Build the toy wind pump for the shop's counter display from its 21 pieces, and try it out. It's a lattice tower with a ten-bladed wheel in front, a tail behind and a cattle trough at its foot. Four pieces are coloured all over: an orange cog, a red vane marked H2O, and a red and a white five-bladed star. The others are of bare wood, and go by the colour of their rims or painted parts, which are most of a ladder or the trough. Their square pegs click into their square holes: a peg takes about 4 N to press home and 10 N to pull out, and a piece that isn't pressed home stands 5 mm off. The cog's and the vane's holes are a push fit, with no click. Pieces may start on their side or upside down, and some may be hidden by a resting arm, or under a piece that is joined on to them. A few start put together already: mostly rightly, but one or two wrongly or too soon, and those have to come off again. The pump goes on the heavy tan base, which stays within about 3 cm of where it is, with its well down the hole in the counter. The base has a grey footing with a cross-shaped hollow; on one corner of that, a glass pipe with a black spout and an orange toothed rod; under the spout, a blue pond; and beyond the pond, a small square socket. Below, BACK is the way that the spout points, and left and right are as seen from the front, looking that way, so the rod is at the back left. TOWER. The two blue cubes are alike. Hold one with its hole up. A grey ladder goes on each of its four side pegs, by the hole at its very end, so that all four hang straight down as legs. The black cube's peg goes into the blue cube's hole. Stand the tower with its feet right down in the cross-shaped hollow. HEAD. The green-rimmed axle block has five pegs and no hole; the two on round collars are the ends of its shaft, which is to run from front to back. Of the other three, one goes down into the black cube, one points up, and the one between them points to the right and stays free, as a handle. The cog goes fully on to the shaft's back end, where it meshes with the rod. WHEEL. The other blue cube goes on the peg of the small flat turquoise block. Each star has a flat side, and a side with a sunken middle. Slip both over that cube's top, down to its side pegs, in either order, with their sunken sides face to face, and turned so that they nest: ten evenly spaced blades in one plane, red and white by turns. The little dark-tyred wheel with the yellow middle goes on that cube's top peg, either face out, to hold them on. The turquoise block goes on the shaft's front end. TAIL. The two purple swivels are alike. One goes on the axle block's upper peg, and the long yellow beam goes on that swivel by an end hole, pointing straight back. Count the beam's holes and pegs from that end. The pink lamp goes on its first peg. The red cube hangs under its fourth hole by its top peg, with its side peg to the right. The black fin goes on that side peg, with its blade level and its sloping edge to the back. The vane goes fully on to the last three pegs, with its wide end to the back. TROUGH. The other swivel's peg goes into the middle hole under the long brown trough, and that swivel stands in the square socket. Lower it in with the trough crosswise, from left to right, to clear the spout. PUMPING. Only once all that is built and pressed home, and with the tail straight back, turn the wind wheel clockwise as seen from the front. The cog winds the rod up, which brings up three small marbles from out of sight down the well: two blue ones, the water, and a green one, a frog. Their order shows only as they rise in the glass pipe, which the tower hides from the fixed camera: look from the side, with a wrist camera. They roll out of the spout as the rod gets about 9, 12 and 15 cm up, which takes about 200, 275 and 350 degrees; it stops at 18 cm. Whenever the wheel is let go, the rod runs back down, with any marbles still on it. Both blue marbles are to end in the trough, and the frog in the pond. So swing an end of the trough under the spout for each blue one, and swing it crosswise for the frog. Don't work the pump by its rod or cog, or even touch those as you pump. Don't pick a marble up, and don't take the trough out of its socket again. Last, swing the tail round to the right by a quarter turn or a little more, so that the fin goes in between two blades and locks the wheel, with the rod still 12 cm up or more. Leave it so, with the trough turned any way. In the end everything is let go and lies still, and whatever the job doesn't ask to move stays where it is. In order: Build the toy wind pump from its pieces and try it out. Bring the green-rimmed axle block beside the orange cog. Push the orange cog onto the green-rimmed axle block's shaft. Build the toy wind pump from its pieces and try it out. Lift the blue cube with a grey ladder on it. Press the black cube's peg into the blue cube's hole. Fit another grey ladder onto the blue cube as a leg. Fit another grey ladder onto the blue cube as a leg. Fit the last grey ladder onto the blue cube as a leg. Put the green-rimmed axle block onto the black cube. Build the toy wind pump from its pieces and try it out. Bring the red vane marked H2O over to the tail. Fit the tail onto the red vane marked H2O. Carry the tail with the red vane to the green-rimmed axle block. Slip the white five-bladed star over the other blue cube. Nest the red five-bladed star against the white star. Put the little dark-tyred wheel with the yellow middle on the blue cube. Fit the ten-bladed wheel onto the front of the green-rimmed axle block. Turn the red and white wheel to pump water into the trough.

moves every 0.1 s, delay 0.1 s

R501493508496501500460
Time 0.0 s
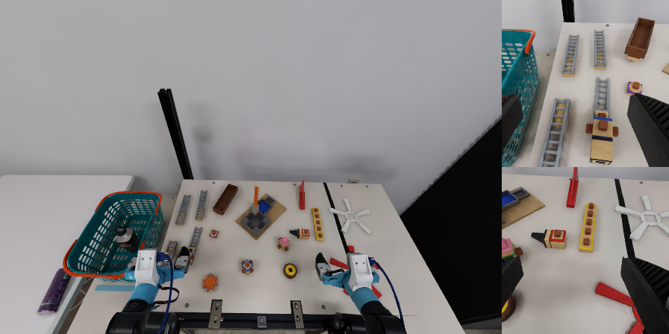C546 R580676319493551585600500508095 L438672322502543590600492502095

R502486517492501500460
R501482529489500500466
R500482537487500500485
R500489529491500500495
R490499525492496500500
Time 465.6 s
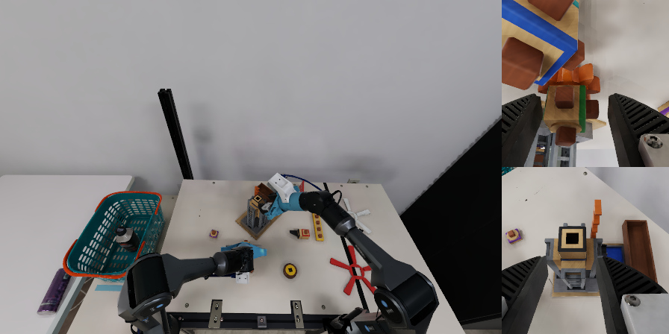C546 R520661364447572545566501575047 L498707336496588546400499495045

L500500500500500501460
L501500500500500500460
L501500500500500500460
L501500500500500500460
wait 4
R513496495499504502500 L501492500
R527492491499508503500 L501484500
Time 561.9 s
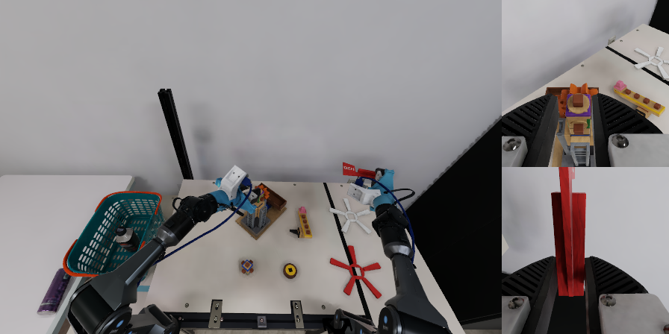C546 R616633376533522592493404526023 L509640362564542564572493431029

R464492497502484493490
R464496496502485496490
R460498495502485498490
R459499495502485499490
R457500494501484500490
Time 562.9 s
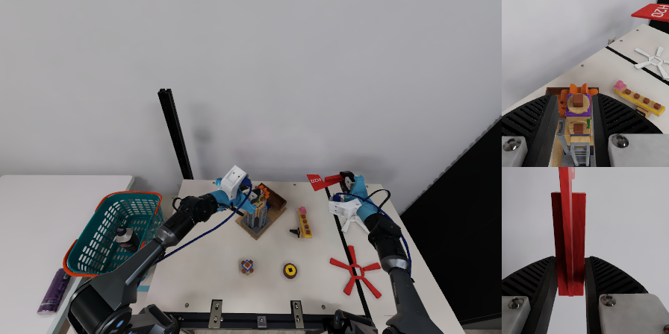C546 R583636374490522597476405519023 L509640362564542564572493431029

R469504492499489505490
R474503492498492505490
R478502493498493505490
R480502493498493505490
R482501494499494504490
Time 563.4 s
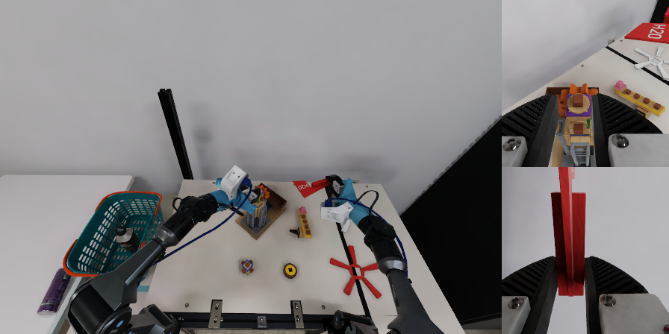C546 R573639372476524594479404519023 L509640362564542564572493431029

R484501495499495504490
R487501495499496504490
R489500496499497504490
R489500496499497504490
R489500496499497503490
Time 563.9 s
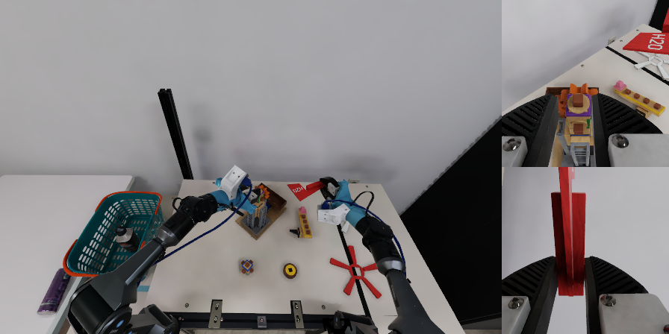C546 R568640371470525592480404520023 L509640362564542564572493431029

R490500496499497503490
R493499497499498503490
R495498498
R497498498
R497497499
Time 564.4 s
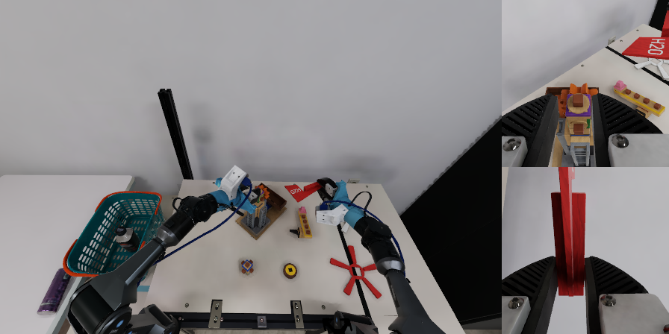C546 R566641370468526591481404520023 L509640362564542564572493431029

R498497499
R498497499
R498497499
R498497499
R498497499
R498497499
R498497499
R498497499
R499497499
R499497499
R499497499
R499497499
R499497499
R499497499
R499497499
R499497499
R499497499
R499498499
R499497499
R500498500
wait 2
R486504495498495503490
R473509490495491506490
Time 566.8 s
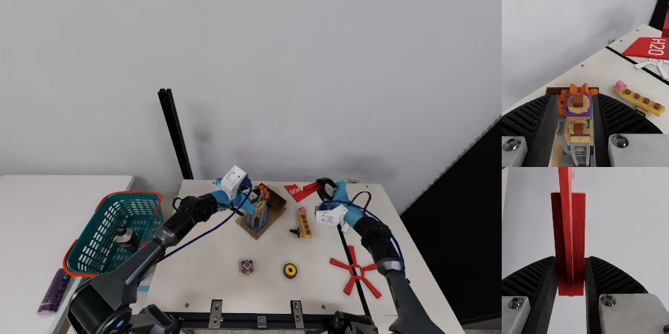C546 R565641370466525591482404520023 L509640362564542564572493431029

R466512487494489508490
R463515485492488509490
R463517483490487509490
R467515485490489509490
R467518484489489509490
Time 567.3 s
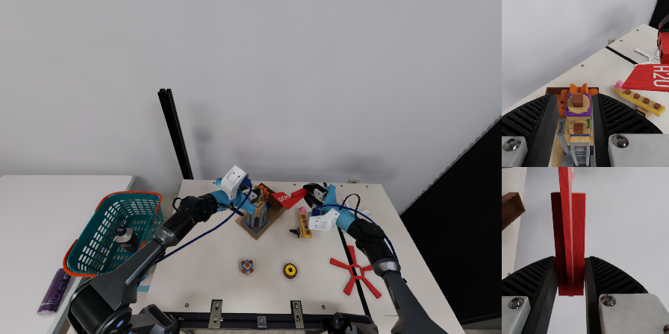C546 R550644364449528581490404527023 L509640362564542564572493431029

R466521483487489510490
R470520485488490508490
R470520484486490509490
R468520481485490509490
R473519483486492508490
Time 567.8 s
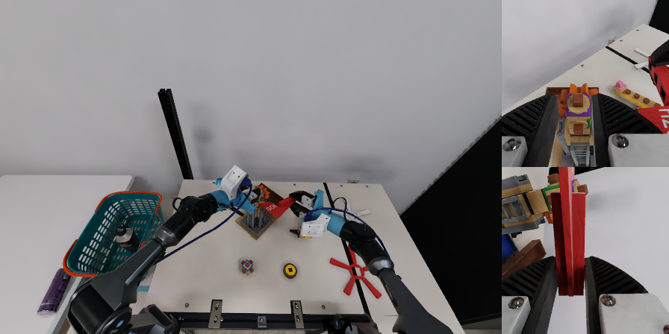C546 R538650357434531568498408540023 L509640362564542564572493431029

R473520481485491507490
R472521479484491508490
R476518482486492507490
R476519480484492507490
R474519477482492507490
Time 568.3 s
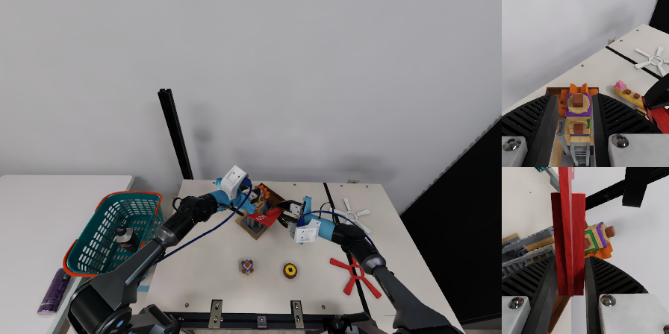C546 R527656350423535554501417555023 L509640362564542564572493431029

R478516481485494506490
R478518478483493506490
R476520475481493506490
R481517480484494505490
R480517478483494505490 L501495497500500498492
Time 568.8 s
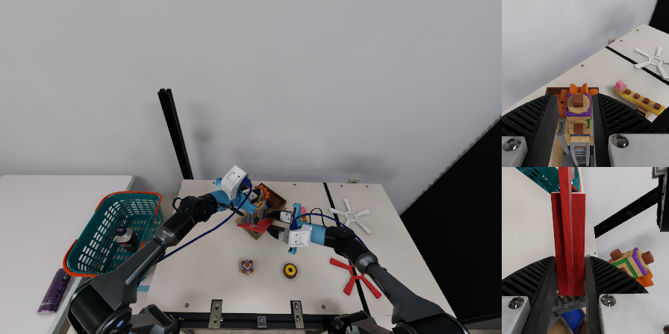C546 R517662341415537538502431572023 L509640362564542564572493431029

R478518475480494505490 L502489494500500496492
R483515480484495504490 L502490495500499496495
R485514481485496503490 L503478487501500493500
R486513480484496503490 L505466479502501489500
R485514478483496503490 L506460474502501488500
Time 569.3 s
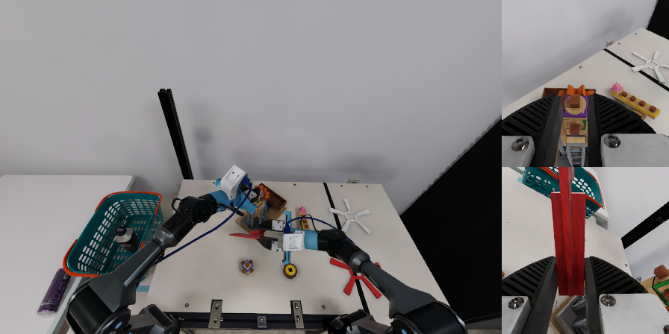C546 R510667334411539524500446584023 L510636359566539564572489432022

R487513481485497502490 L505460469502503488500
R490511485488497502490 L503462466501504490500
R491510488489498501490 L502463463502505491500
R494508492492499501490 L501472472501504494500
R496506495494499501490 L499476469502506496500
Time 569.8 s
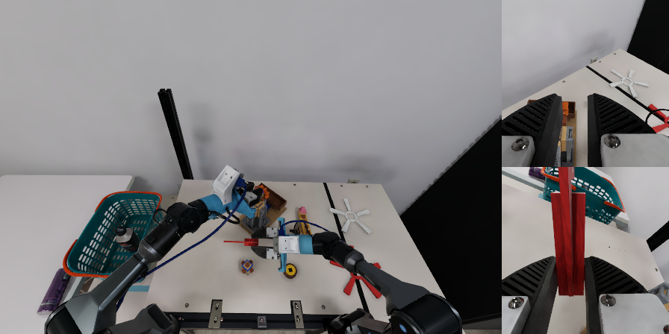C546 R506670328409540515497459591023 L511624348573530562568481429022

R498504498496500501490 L496479464503508499500
R498504498 L495479456504510500500
R499503499 L494487452505512504500
R499503499 L493496451506514508500
R499503499 L494502461505512508500
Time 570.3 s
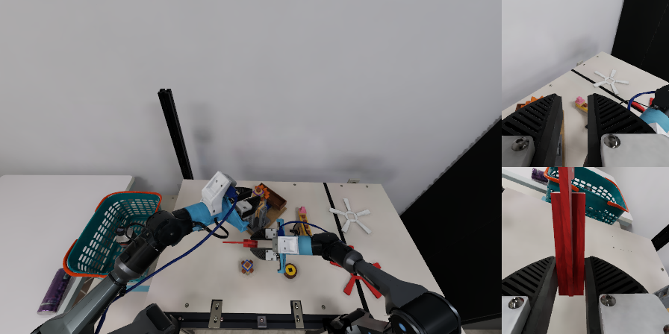C546 R506671327409539514498461592023 L507618333580528554559486420022

R499503499 L494510463506514511500
R499503499 L493516464507515513500
R499503499 L492523465509517516500
R499503499 L492527469509517516500
R499503500 L493530474510518516500
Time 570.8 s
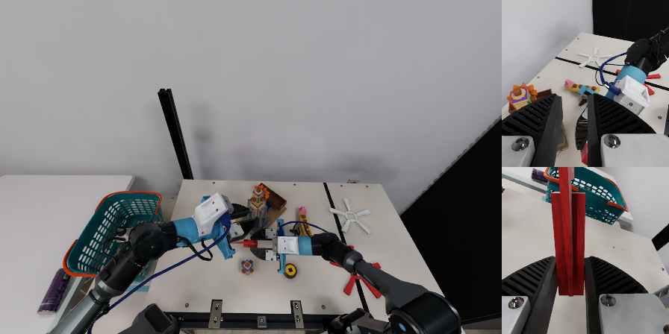C546 R506671327409539514498462592023 L504625319583539540541505409022

R499502500 L494532477509519515500
L495535482509519514500
L495535486509519512500
L497525490506514508500
L497521495505511506500
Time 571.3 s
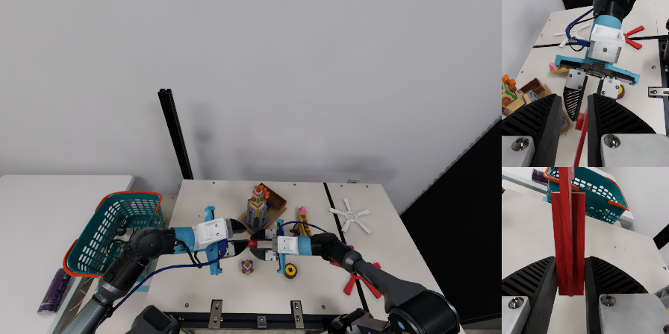C546 R506671327409539514498463593023 L501639314583551525515523404022

L498519499503509504500
L498520500502508504500
L499518499502508503500
L499516499500506502500
L500510499499504501500
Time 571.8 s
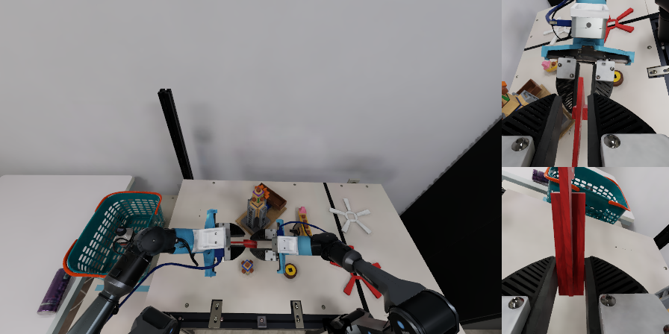C546 R506672327409539514498463593023 L499646314582553520505529404022

L501508499499503501500
L500509499499503500500
L500510500499503500500
L500511500499504501500
L500510500499504501500
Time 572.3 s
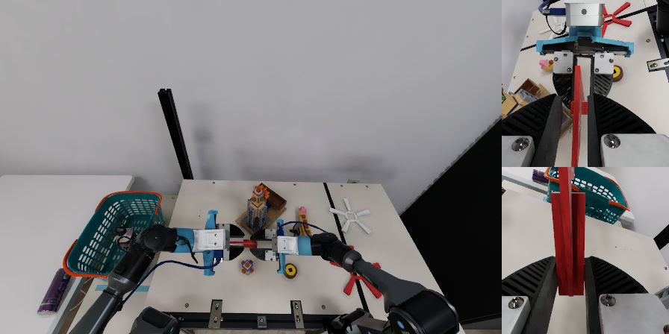C546 R506672327409539514498463593023 L499649315582554519501531405022

L500507499498503500500
L501505498
L502503497
L502502496
L501502496
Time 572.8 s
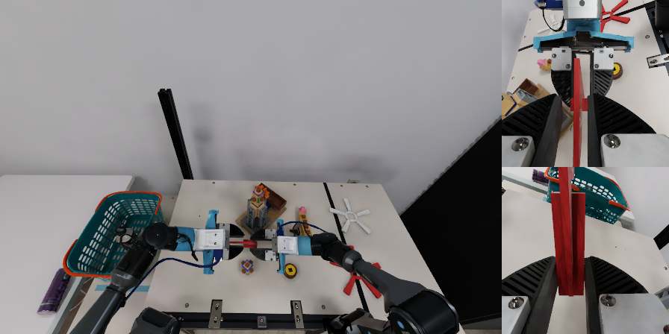C546 R506672327409539514498463593023 L498650315582554517500530405022

L501502496
L501502496
L502502497
L502503497
L502502497
L502502496
L502502496
L501502497
L501502497
L502502497
L502502497
L502502497
L502502496
L502502497
L501502497
L501502497
L501502497
L501502497
L501501497
L501502497
L501502497
L501502497
L507505500
L513509502
L516511504
L515510506
L512509507
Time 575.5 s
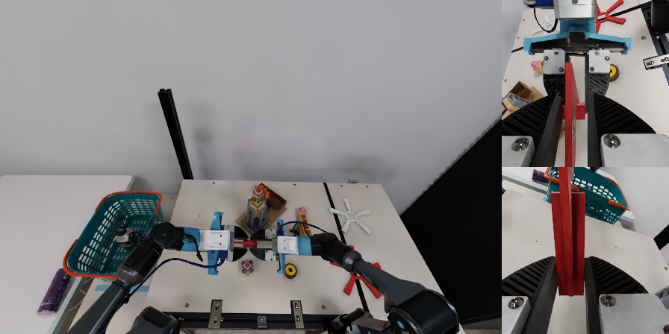C546 R506672327409539514498463593023 L503654316582555514497528404022

L509506506
L508504504
L508505503
L508505503
L508505504
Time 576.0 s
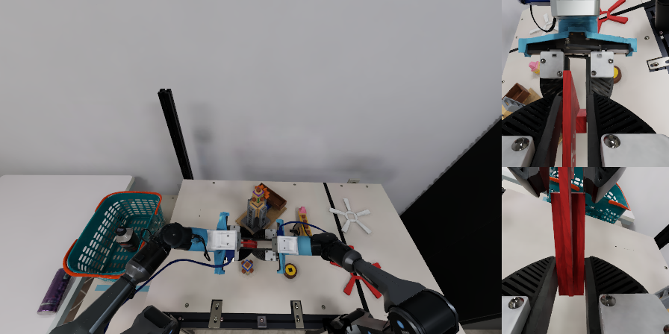C546 R506672327409539514498463593023 L506656317582555515498529404022

L506504504
L505503503
L503502502
L502502502
L501501502
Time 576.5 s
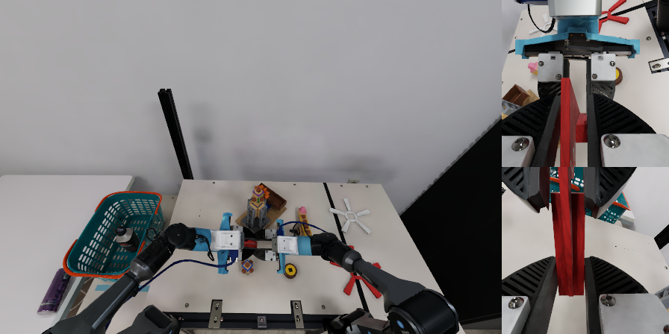C546 R506672327409539514498463593023 L507657317582555515498529404022

L501501502
L501501502
hold
hold
hold
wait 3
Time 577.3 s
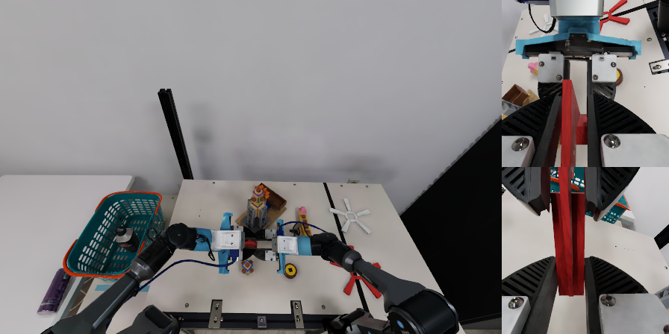C546 R506672327409539514498463593023 L508657317582555515498528404022

L500500501501499500479
L500500500501499500479
L499500501501499500492
L499500500500499500495
L499500500500499500495
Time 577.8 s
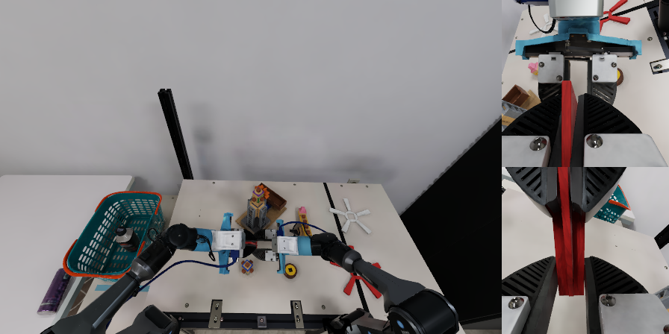C546 R506672327409539514498463593023 L508658317582555515498529404006

L499499500500499500495
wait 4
R500499500500500500517
R500499500500500500517
R500499500501500500513
hold
L500498499
R501501502 L500498499
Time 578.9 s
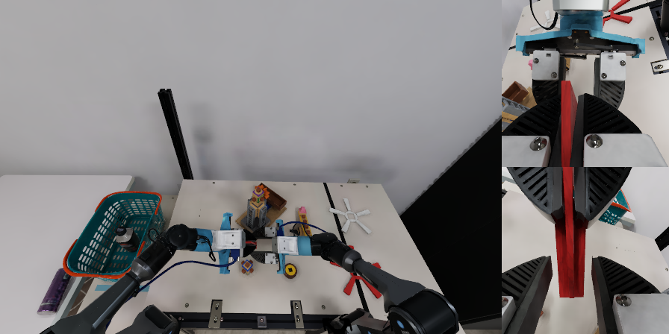C546 R505671327409539513497463593038 L508658318582555516500528404006

R501501501 L500498499
R509498501 L500498499
R517495500 L500498499
R526494499499501499509 L500498499
R531496499497502498509 L500498499
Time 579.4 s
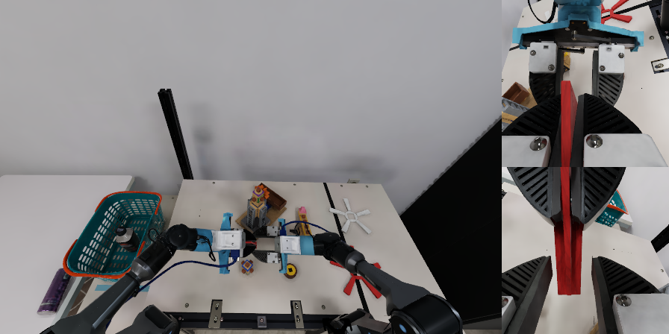C546 R509668327408537514498461592042 L508658318582555516499529404006

R530505507493507496505 L500498498
R527513515490512495500 L501498498
R525519523487518495500 L501499498
R525522529486521495500 L500499499
R527525532485523495500 L500499499
